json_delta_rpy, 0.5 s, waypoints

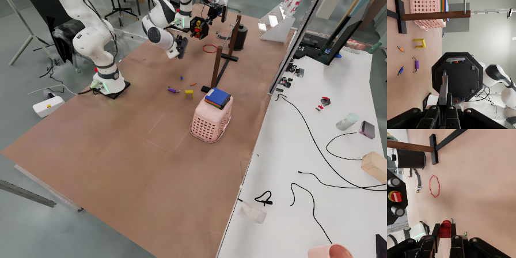R 325 -164 219, 0 80 -60, -4 -59 -80, 20. L 368 143 289, 3 -99 -10, 0 -10 99, 6. Camera 861 -1149 871, -22 54 -81, 89 44 6

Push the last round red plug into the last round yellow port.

{"right": {"position": {"x": 43.2, "y": 61.0, "z": 97.5}, "rotation": {"roll": 34.8, "pitch": -2.0, "yaw": 1.6}, "grip": 0.00}, "left": {"position": {"x": 0.0, "y": 0.0, "z": 0.1}, "grip": 0.00}}
